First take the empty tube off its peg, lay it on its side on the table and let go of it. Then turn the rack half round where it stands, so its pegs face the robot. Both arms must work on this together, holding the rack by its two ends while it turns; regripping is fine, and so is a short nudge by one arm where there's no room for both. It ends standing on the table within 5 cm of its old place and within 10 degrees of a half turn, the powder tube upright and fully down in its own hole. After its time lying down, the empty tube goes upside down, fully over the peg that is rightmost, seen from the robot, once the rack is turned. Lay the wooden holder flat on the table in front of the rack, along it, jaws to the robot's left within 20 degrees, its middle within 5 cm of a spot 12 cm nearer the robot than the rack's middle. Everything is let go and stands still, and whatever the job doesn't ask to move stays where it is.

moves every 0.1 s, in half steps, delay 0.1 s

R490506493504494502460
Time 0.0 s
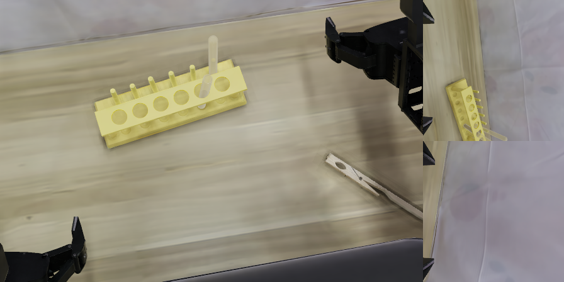C578 R549687335476557578596501529108e579653209 L444685267502555583600500498108e449626140

R480510486505488504460
R467524473505480507460e553486481
R458526468509474509460e566482483
R458536462510472507460
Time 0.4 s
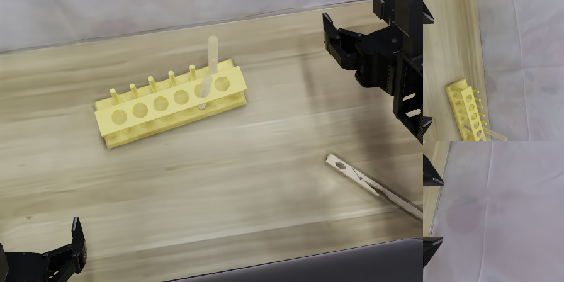C578 R543687333465551579592503539061e584652207 L444685267502555583600500498108e449626140

R453536459510470507471
R452536461510470507487
R456536463510472507500e530490506
R456534463509472509500e525492512
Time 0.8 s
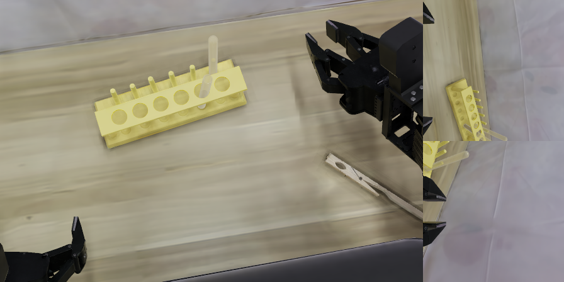C578 R534692326446541574582504557027e591650205 L444685267502555583600500498108e449626140

R454534462509470509500
R450530469511470510500
R450530474512470508500
R470520488507484503500
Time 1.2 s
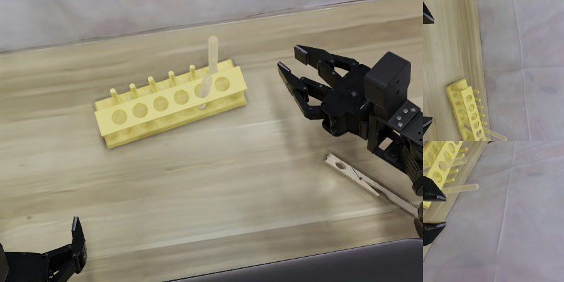C578 R524698319429531563567504574027e593649208 L444685267502555583600500498108e449626140

R470516497506486505500
R463514498510480507500
R465518499508480506500e489506550
R479510503504488502500e499500535
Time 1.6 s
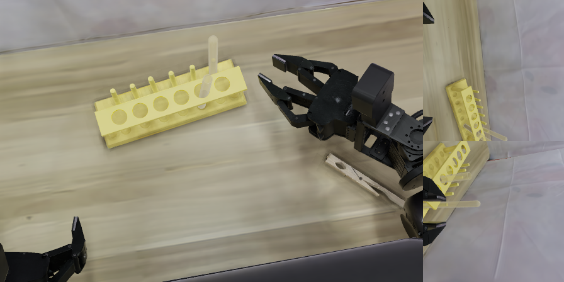C578 R517701317420524555557502582027e590651214 L444685267502555583600500498108e449626140

R484506506504490502500
R481504507505490504500
R481508507503492504500
R483506507504492502500
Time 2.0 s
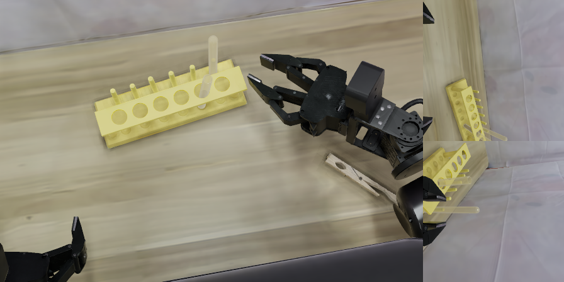C578 R514702317416521550552501586027e589651220 L444685267502555583600500498108e449626140

R486504506504492502500
R484504506504492502500e496498531
R484504506503492504500e495498533
R491506505
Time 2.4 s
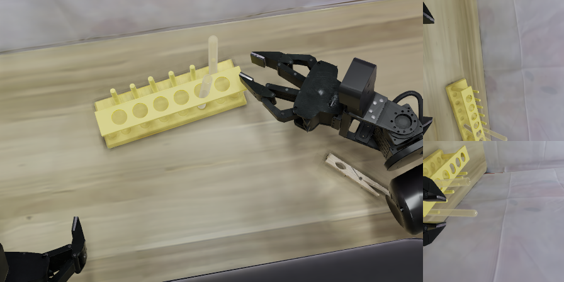C578 R511703318413518546547500588027e586652225 L444685267502555583600500498108e449626140

R496504503
hold
hold
hold
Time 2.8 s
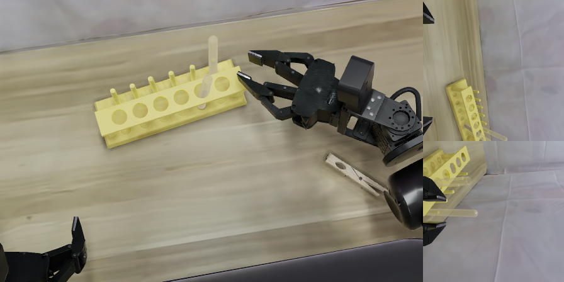C578 R510704319412517545545500589027e585652228 L444685267502555583600500498108e449626140

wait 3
R490498506
R480496513
R471494519
R465496521
R465496523
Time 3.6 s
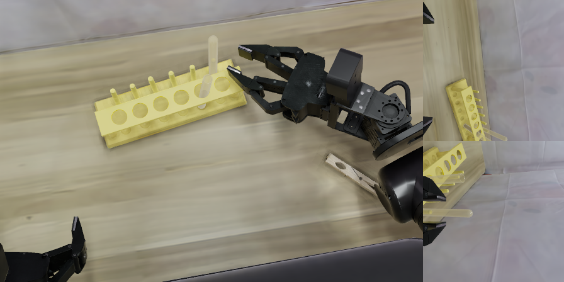C578 R506703322412517544545500589027e583652230 L444685267502555583600500498108e449626140

R465498521e490496531
R472500517e494494530
R474500512
R487500509501500498480
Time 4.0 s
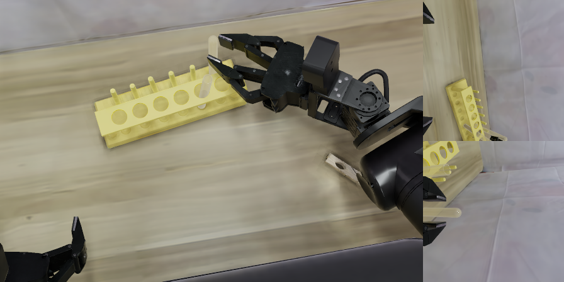C578 R499703325412517544545500589027e580651235 L444685267502555583600500498108e449626140

R494500504501500498480
R502502501501500498487
R502502501500500500494
R502502501500500500494
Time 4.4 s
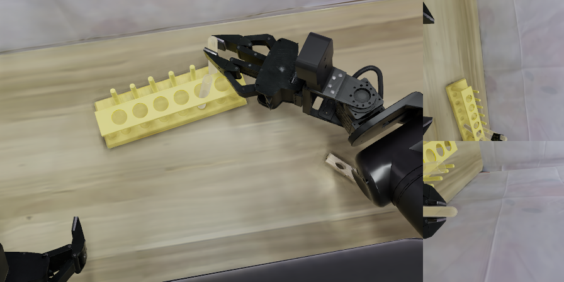C578 R498702326412517544545499589013e579651236 L444685267502555583600500498108e449626140

R500502500498500499495
R501486498
R503468499
R503446499
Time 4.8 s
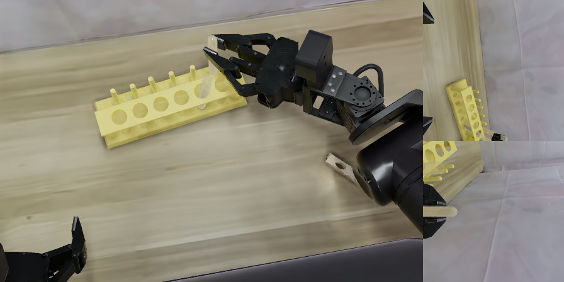C578 R498701326412518544545500589013e581651235 L444685267502555583600500498108e449626140

R502434501
R502428501
R501428498
R503438499
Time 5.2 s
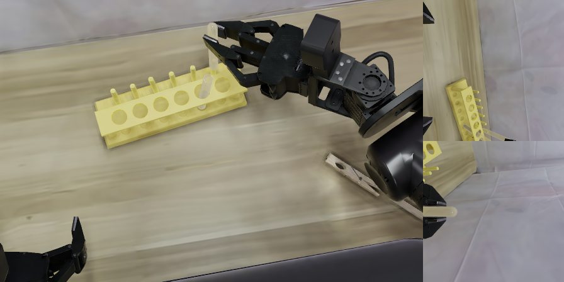C578 R498689326412518544545500589013e588650232 L444685267502555583600500498108e449626140

R502448501
R502472501
R502488501
hold
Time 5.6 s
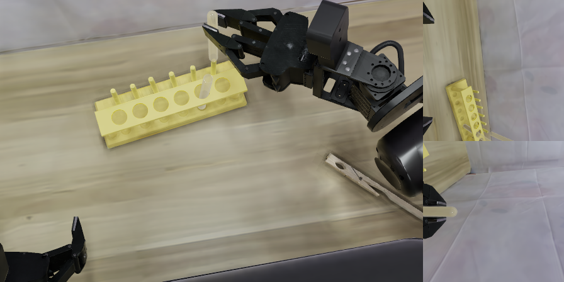C578 R498681326412518544544500590013e592649231 L444685267502555583600500498108e449626140

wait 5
R510504503500498491490
R520508505497496483490
R533510509495494473490
R541510511493492468490
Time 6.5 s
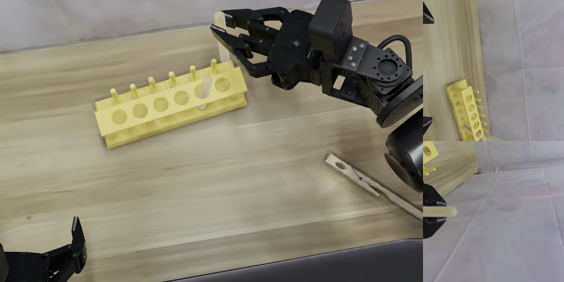C578 R501683326413526542543499590013e596647232 L444685267502555583600500498108e449626140

R543512512494490466490
R539516510492490465490
R536522508493490463490
R532524507493490463490
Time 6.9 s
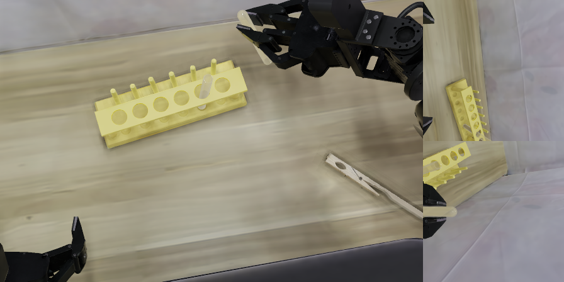C578 R510687328419547536538495592013e602643237 L444685267502555583600500498108e449626140

R527530504493490463490
R523534502492490465490
R520538501492488465490
R520544501493490463490
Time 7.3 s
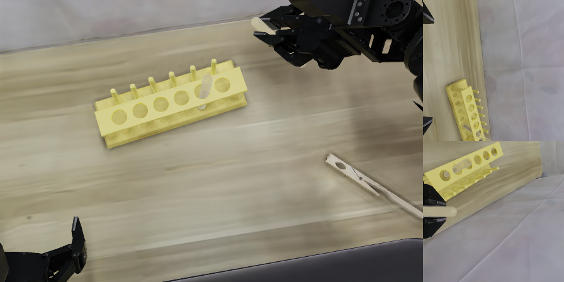C578 R517695328434571526529492595013e604638247 L444685267502555583600500498108e449626140

R520546501491490463490
R518546500491490464490
R519544502492490465490
R520546501491490463490
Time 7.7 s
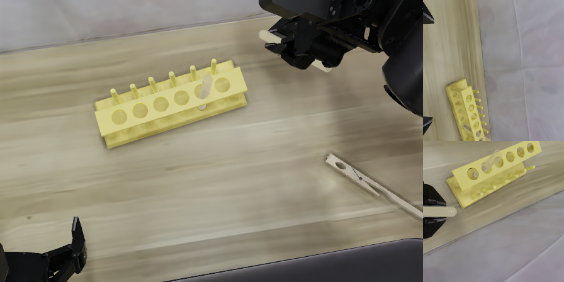C578 R522705328454587518521491597013e599635256 L444685267502555583600500498108e449626140

R518546500491490463490
R517544502491490463490
R521546502491490463490
R521544502491490463490
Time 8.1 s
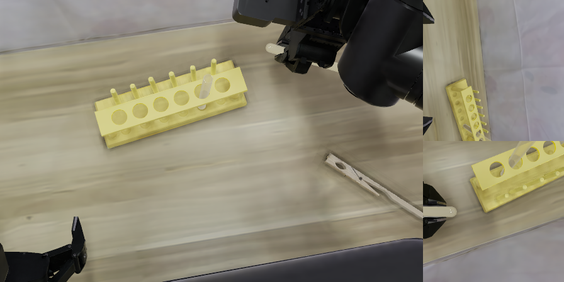C578 R526713327474596510514493599013e592633264 L444685267502555583600500498108e449626140

R521546502491490463490
R521544503492490465490
R514526502495494478490
R512522503497496483490
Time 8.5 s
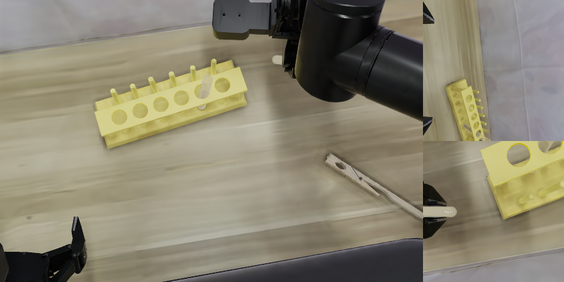C578 R531724327500600502506498600013e579631271 L444685267502555583600500498108e449626140

R512526503497496483490
R509526500497496483490
R506518501497498488490
R504514502498498495490
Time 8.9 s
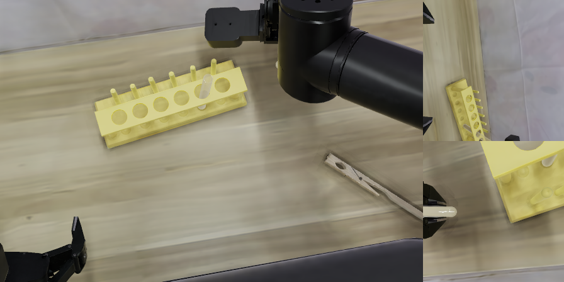C578 R533728327511599500503499600013e571631272 L444685267502555583600500498108e449626140

R504514502
R504514502500498496490
R501516498
R500514500
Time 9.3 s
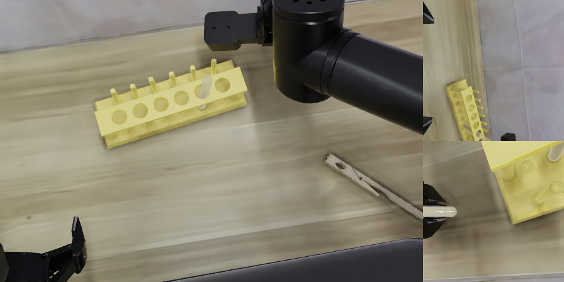C578 R533731327513599500503500600013e568631272 L444685267502555583600500498108e449626140

R504512502
R503508499501500498517
R498502499500500500517
R500500500500500500514
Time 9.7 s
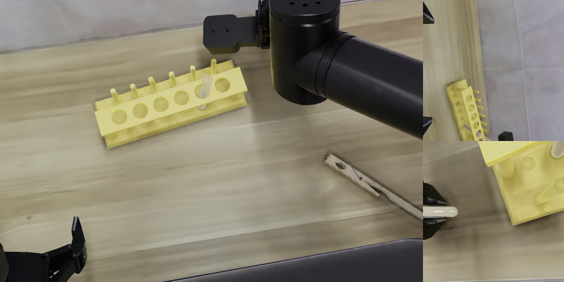C578 R534733327514599500502500600020e566631272 L444685267502555583600500498108e449626140

hold
hold
hold
R498478499 L503508508500506500460
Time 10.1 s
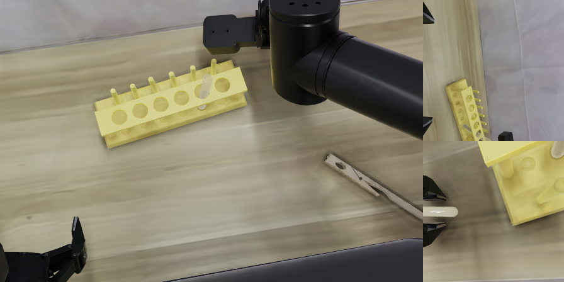C578 R533733327514599500502500600029e567631272 L444685267502555583600500498108e448626141

R498456499 L505516513497512501460
R488454497505504513500 L508526524497518501460e428520530
R481464489507510526500 L509534531497522501460e416524540
R480480477506514534500 L511538537498526504461
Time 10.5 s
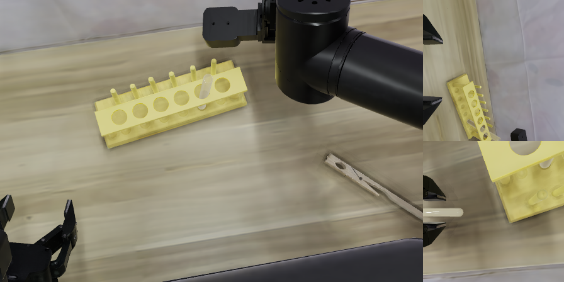C578 R532726327508600502505498600029e573631271 L445690270509557582599500489064e441629144

R476490475508514535500 L513538537496528503472
R476494475508514535500 L513540537496528503486
R475494473506514534500 L510540538496526503500
R477492473506514534500 L513540537496526503500
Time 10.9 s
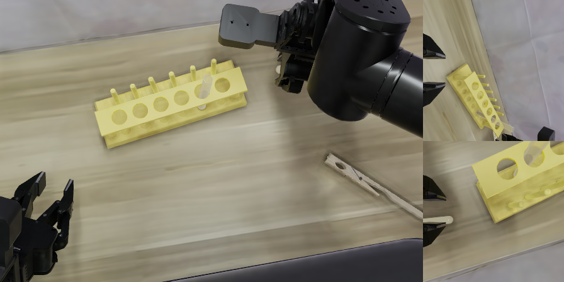C578 R527723323484598508516494599029e586635263 L448698277524559577595501470031e429635154

R477492473508514535500 L512538539496528503500
R480494473508514535500 L512538539496528503500
R480496473506514534500 L510538538498526504500
R480494473506514534500 L513540537497526501500
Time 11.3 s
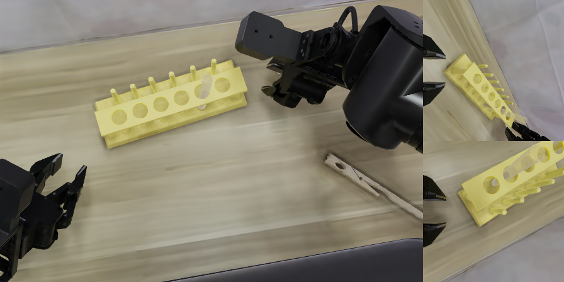C578 R521721319461591517526493596029e594640251 L450706284537562569588501452031e422639166

R480492473507514532500 L513542537497528501500
R492500480502510519500 L505522527499516502500
R492502485503508517500 L505520522498512504500
R486496493506508520500 L508526520496516503500
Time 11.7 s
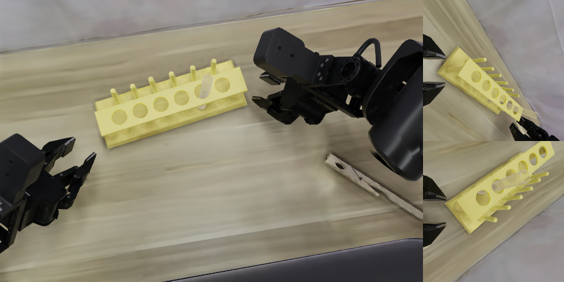C578 R518719315447581524535495594029e598644240 L452712290546563562579501439031e418642178

R487502485502508519500 L507524523497518501500
R494504490501506512500 L504512515500510500500
R495506496502506510500 L504510511499508502500
R494506499502506510500 L507514508497508501500
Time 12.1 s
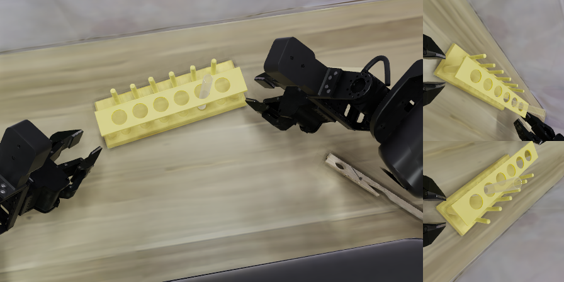C578 R515719314439574529540497592029e599645235 L454716294552564556573501432031e417644184

R495508497500504509500 L507512512500508500500
R494506499500504509500 L506510510500508500500
R496506500502504510500 L508510506499508502500
R496506500502504510500 L507510508499508502500
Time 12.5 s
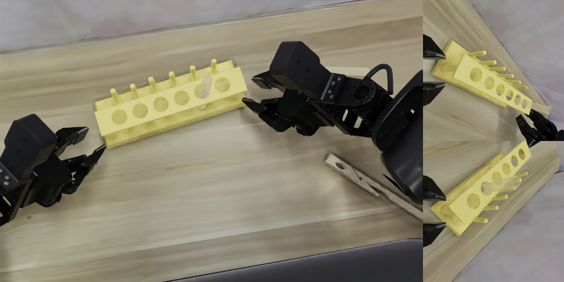C578 R514719314435569532542498591029e598646233 L455718295554565553570500428031e417644188

R496508498501504507500 L509510509498508499500
R496504500 L505506507
L503502504
hold
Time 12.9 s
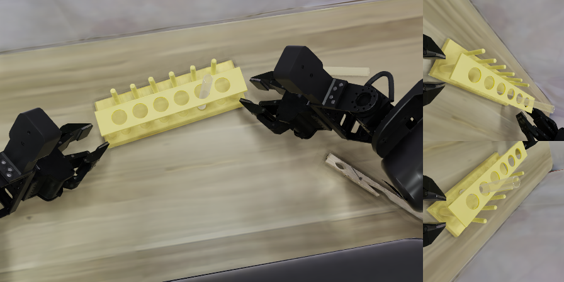C578 R513720314433566534544499590029e597647231 L455720297556566550567500426031e417645191

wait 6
R494506504 L505508507
R486514506 L508514515
R480520508 L514518518500500500495
R479520507 L512518517500500500495
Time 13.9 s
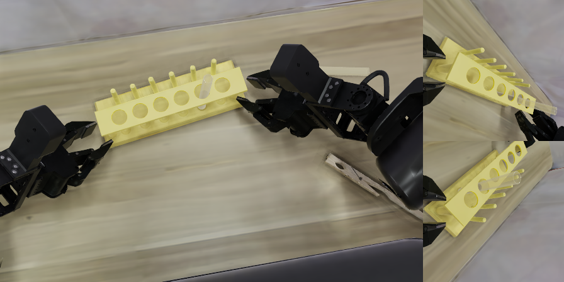C578 R512721315433566534545499589029e596647232 L457721298556566550567500425031e418646193

R483516507 L511516514
R490508502 L505508509
R493508501 L505506507
R490510502 L505508507
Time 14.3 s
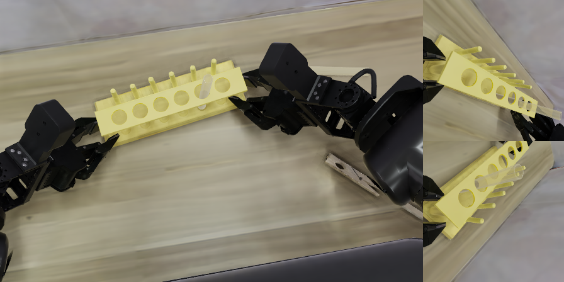C578 R509724316433566534545499589029e592648234 L459724301557566550566500425027e420647197

R488510501 L507508508
R490508502 L505508507
R490510502 L507508508
R490508502 L505508507
